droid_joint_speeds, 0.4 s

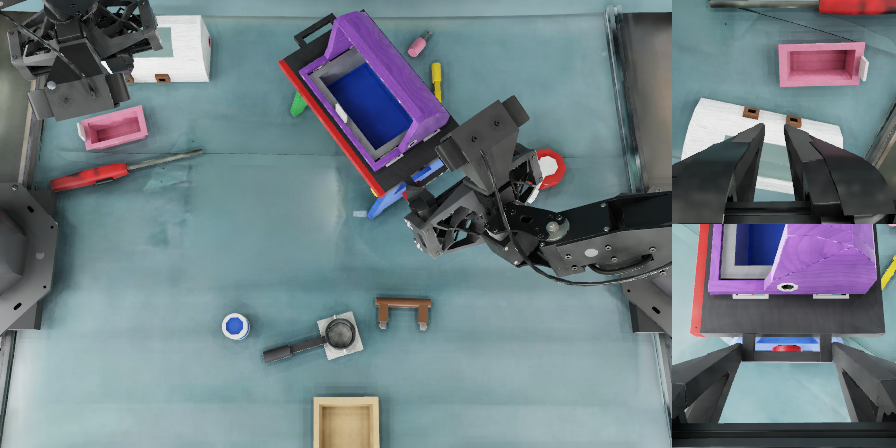R joints 8 -5 41 -57 47 99, 79 -114 132, 57 42 -71, 59 -81 -1, 60. L joints 45 -12 33 0 68 120, 201 271 143, 1 1 -100, -27 96 1, 12. Camera -155 2 783, 26 0 -97, 1 -100 0

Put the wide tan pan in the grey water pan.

[0.13, 0.24, -0.30, 0.12, 0.26, 0.12, 0.71, 0.00, 0.00, 0.00, 0.00, 0.00, 0.00, 0.80]
